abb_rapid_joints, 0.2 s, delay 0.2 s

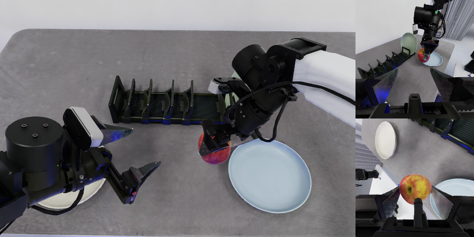R joints 27 100 83 -65 -28 -5, 277 -75 140, -12 48 -87, 50 -72 -47, 75. L joints -38 51 32 -5 11 6, 233 72 206, 57 -71 -41, -78 -62 0, 85. Camera -21 0 622, 61 1 -79, 2 -100 0
T_ROB_R: MoveAbsJ [27.3,99.6,83.0,-65.2,-28.4,-4.7], vmax, fine, tool0;
T_ROB_R: g_MoveTo 74.6;
T_ROB_L: MoveAbsJ [-38.4,51.5,32.0,-4.7,10.7,6.3], vmax, fine, tool0;
T_ROB_L: g_MoveTo 84.5;

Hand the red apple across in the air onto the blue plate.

T_ROB_R: MoveAbsJ [17.7,95.8,74.4,-64.2,-26.8,-16.5], vmax, fine, tool0;
T_ROB_R: g_MoveTo 34.5;
T_ROB_L: MoveAbsJ [-37.3,47.2,32.0,-10.0,12.3,7.2], vmax, fine, tool0;
T_ROB_L: g_MoveTo 85.3;
